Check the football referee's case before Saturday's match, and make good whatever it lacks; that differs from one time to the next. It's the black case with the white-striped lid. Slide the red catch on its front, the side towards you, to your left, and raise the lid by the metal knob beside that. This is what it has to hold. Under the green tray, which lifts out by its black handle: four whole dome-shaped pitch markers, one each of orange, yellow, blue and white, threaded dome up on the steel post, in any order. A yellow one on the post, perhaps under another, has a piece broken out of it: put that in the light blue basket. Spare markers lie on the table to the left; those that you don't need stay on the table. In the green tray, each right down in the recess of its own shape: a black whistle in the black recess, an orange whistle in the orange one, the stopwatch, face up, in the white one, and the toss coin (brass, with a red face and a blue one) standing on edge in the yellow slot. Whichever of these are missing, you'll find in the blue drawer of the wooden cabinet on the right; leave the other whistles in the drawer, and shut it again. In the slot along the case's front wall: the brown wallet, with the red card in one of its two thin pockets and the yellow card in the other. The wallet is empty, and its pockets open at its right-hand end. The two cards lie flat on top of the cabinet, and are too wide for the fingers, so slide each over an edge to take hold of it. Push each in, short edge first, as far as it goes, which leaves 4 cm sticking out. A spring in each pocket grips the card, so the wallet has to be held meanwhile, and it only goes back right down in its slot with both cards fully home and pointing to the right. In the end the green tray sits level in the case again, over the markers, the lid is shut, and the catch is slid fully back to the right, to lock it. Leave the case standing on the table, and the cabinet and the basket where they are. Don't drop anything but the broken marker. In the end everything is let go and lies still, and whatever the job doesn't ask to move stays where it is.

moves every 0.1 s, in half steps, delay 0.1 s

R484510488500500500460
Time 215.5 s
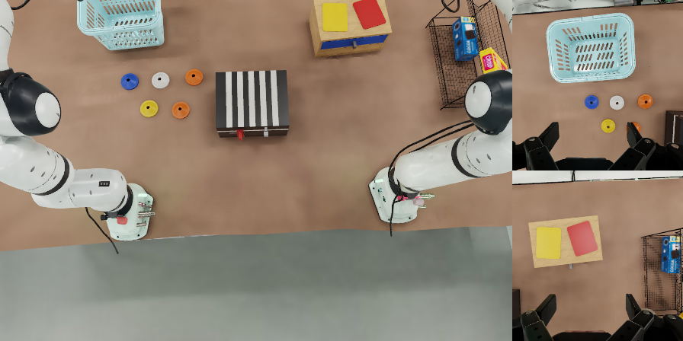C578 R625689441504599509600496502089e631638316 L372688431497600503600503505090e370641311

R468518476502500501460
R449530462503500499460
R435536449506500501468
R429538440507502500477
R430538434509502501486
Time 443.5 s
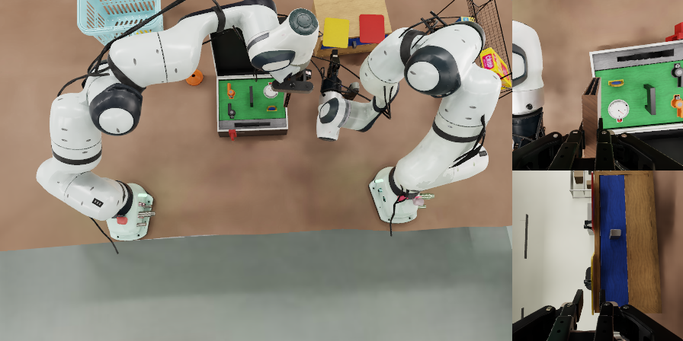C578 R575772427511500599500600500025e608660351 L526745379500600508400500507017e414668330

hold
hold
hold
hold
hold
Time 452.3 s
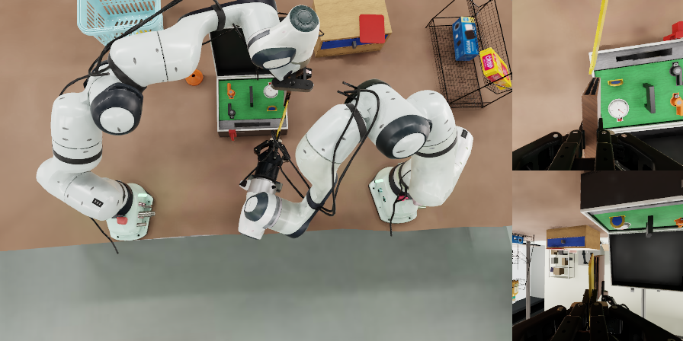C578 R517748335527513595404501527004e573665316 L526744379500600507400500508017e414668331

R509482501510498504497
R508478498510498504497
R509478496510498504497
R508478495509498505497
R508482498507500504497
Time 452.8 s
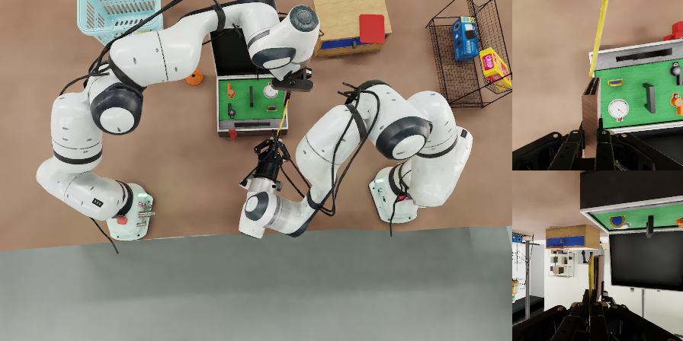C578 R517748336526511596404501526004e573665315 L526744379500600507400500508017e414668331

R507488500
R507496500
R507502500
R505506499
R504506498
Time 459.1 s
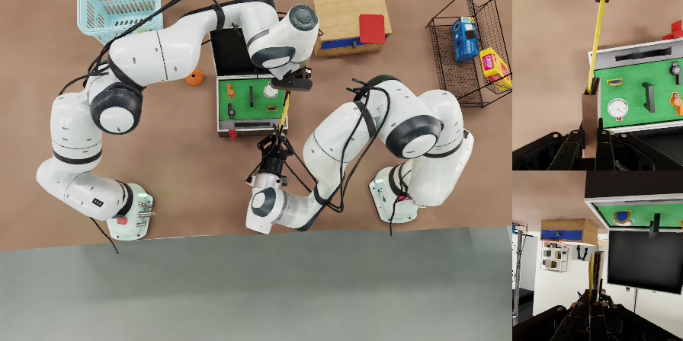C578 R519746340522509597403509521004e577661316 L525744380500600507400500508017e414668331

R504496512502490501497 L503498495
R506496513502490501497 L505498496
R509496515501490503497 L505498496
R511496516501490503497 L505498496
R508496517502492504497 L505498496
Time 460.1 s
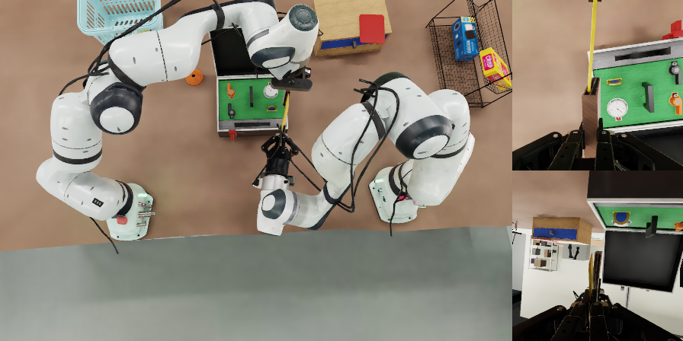C578 R521747340515509599401510514004e581657315 L525745380500600507400499508017e414668331

R501496517 L506498494
R501496517 L506498494
R501496517 L506498494
R501496517 L506498494
R501496517 L506498494
R501496517 L506498494
R501496517 L506498494
R501496510501502503497 L506498494
R501494503501504503497 L506498494
R498494496501506503497 L506498494
R496494488501508503497 L506498494
R494492480501508503497 L506498494
R492492474501508503497 L506498494
R491494476503508502497 L504498498
R489494472503508502497
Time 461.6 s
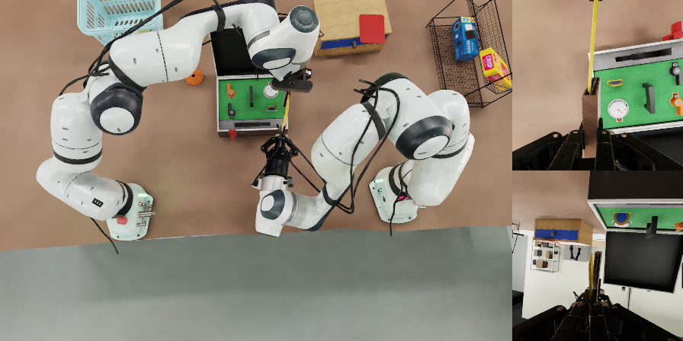C578 R521746339516510598402510515004e580657314 L526744379500600507400499509017e414668331

R487496471503508502497 L500500504
R487498471503508502497 L499500506
R496502476503508499497 L494502513
R503506480504508498497 L492502516
R506508487504510498497 L492502516
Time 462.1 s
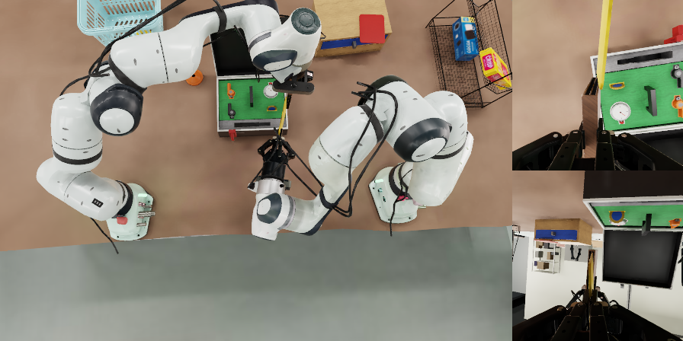C578 R518745336516510598402508516004e579658314 L527744377500600506400500509017e414668330

R508508491502512497497 L493502515
R508508491502512497497 L495502511
R510508492502514497497 L499502506
R512508488502512497497
R511508486502512497497
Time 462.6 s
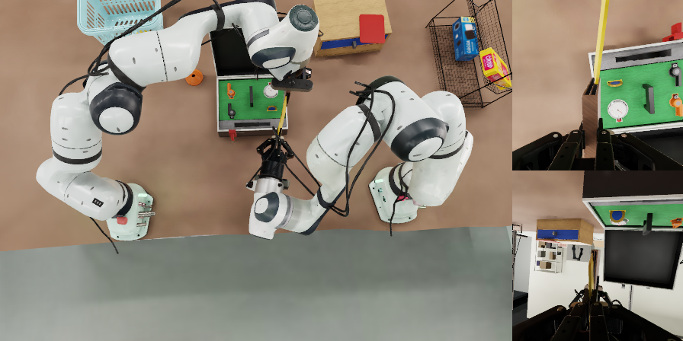C578 R518745337519510598402508518004e578659314 L525744379500600506400500508017e414668331

R512508484502510497497
R512506484502510497497
R511508486501508498497
R509508489
R505506496
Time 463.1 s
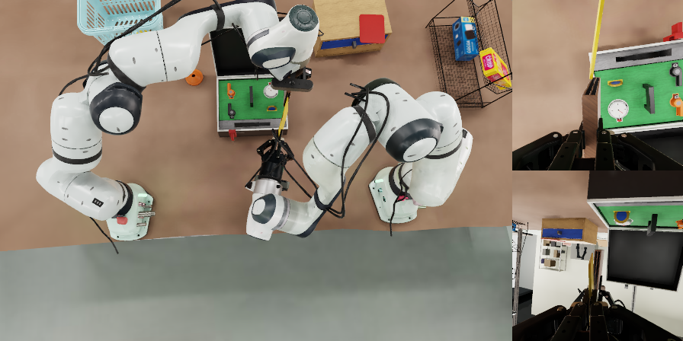C578 R519745335522509597403510521004e576661314 L526744379500600506400500508017e414668331

R503502499
hold
hold
hold
hold
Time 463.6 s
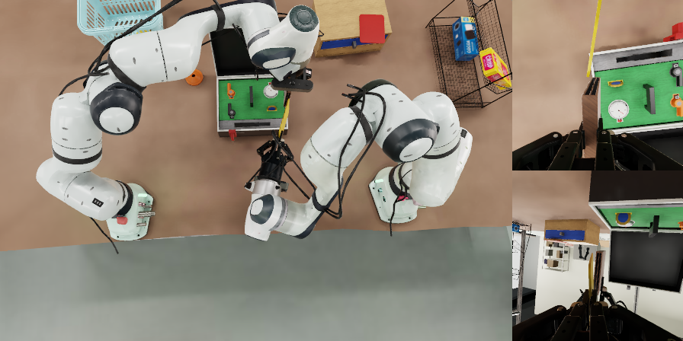C578 R519746335524509597403509523004e575662314 L526744379500600506400500508017e414668331

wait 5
R502498501501498503497
R501496503501500505497
R498496503501500505497
R497496505500500507497
R497494505502500508497
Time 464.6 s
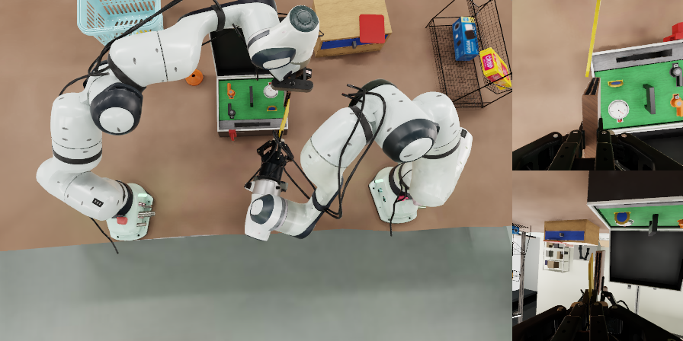C578 R519746335524509597403507523004e575662314 L526744379500600506400500508017e414668331

R496494507502500508497
R495494509501500510497
R493494507501498510497
R492494509501498510497
R491494511499498509497
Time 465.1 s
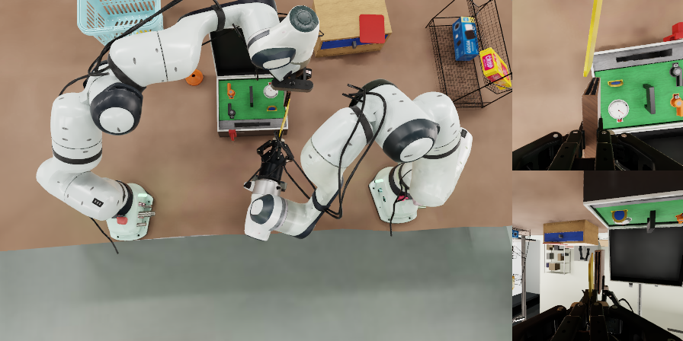C578 R519745335524509597403502524004e575662314 L526744379500600507400500508017e414668331

R491496511499498509497
R490496513499498509497
R491500511498498508497
R491500511499498506497
R489502510
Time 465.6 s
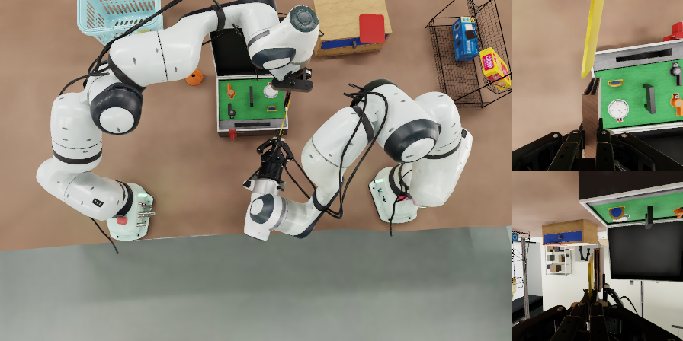C578 R519744335524509597403498524004e576662314 L526744379500600507400500508017e414668331

R490502508
R490502513
R493502515
R495502516
R498502515
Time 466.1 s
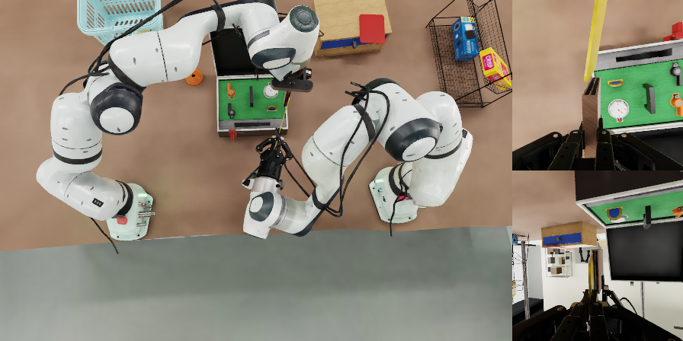C578 R518745337524510597403496524004e576661314 L526744379500600507400500508017e414668331

R497502512
R497500512
R498500511
R498500511
R500500512
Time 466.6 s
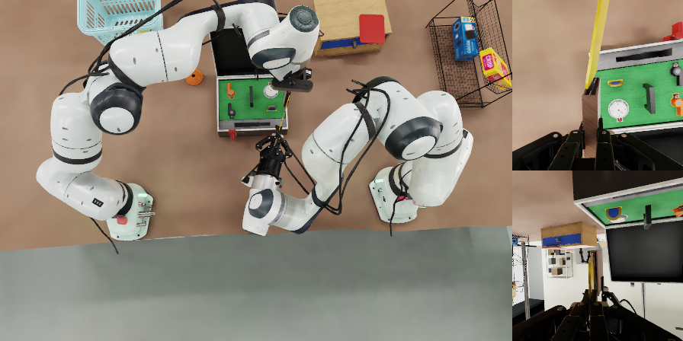C578 R518745338524511596403496525004e577661315 L526744379500600507400500508017e414668331

R500500512
R498500511
R498498508
R497498505
R498498503
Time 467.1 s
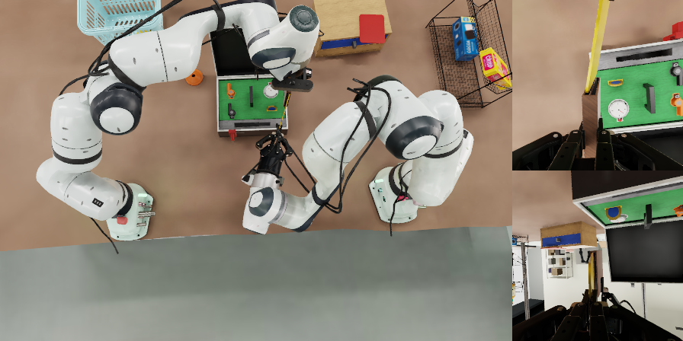C578 R518745340524511596403495525004e577661315 L526744379500600507400500508017e414668331

R495498504
R493500503
R491500504
R489498503
R486498503
R485498502
R482498503
R480498502
R477498503 L502500497
R476498502 L502500497
R476498502 L500500496
R476498502 L501500494
R480498502499496497497 L501500494
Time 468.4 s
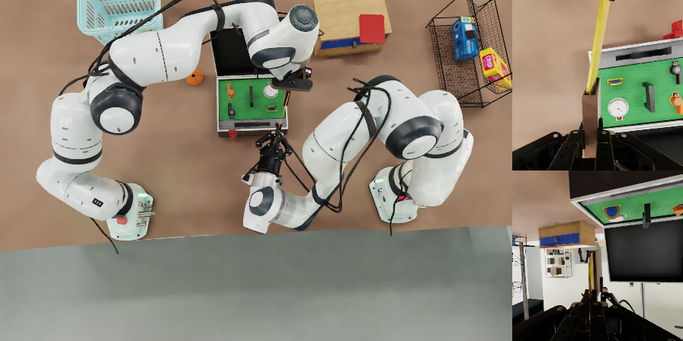C578 R518745340524510597403495524004e577661315 L526744380500600507400500508017e414668331

R485498502499494497497 L501500494
R488498504499492497497 L501500494
R492498505499490497497 L501500494
R497498505499488497497 L501500494
R499498506501486498497 L503500495
R502498508500486500497 L503500495
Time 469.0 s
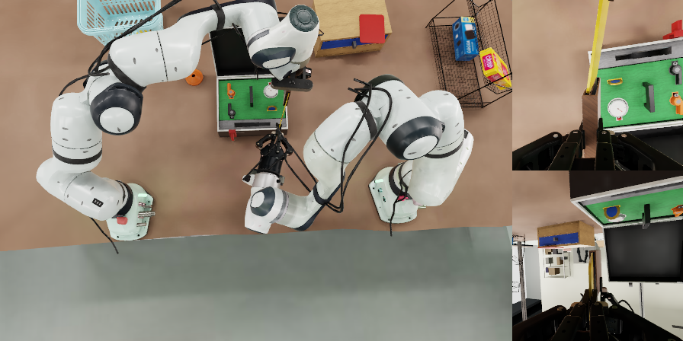C578 R518745340522510597403496522004e578660315 L526744380500600507400500508017e414668331

R504498509500486500496 L503500495
R504498512500488500496 L503500495
R504498512499488502496 L503500495
R502498513499490502496 L502500497
R498496511499492502496
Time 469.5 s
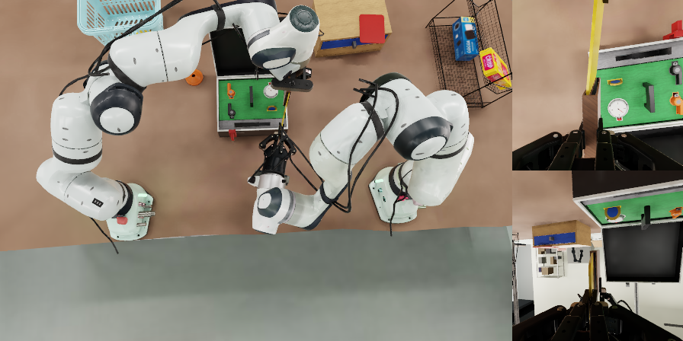C578 R520746341517510598402496518004e580658315 L526744379500600507400499509017e414668331

R495496509499494502496
R492494505
R492494502
R492494502
R492494502
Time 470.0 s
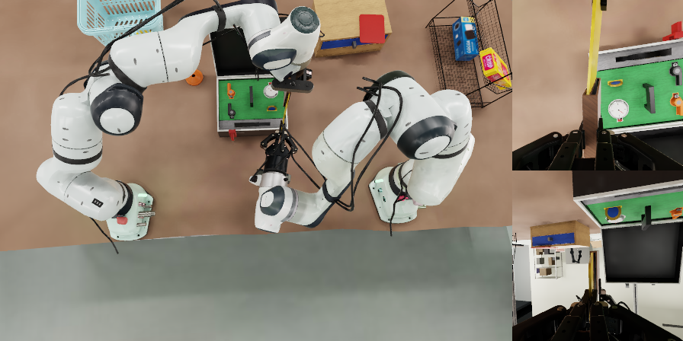C578 R520746342516510598401496516004e582657315 L526744379500600507400499509017e414668330

R493494500
R494496499
R494496499
R493496496
R493496496
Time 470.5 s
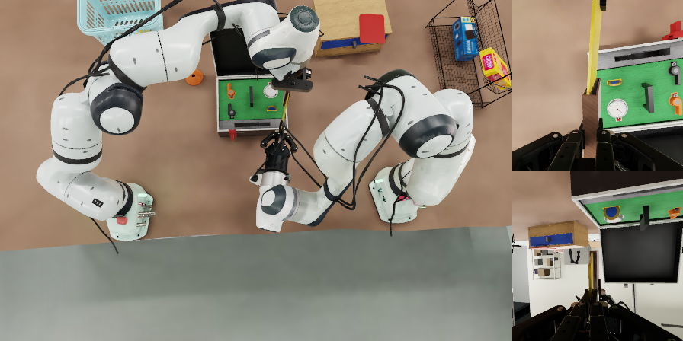C578 R520746342515510598401496515004e582656315 L525744379499600507400499509017e414668331

R493496496 L504500498
R497498498503498499497 L504500498
R497500501504498500497 L504500498
R499504502507496500497 L504500498
R501506503509496501497 L504500498
R502506504512496500497 L505500499
R504508505512496500496 L507500497
R506510506513498501497 L508500495
R506510506513498501497 L506500494
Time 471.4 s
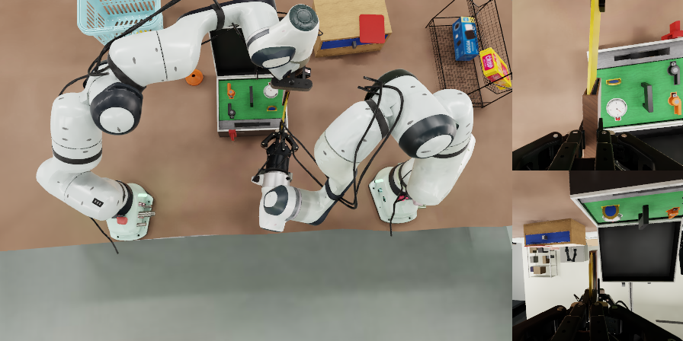C578 R520746343512508599401496512004e582656315 L525744380499600507400499508017e414668331

R506512506513498501496 L507500493
R507514507513500501497 L508500491
R507514507512500503496 L508500491
R509514508512500503496 L509502489
R509514512511500505496 L509502489
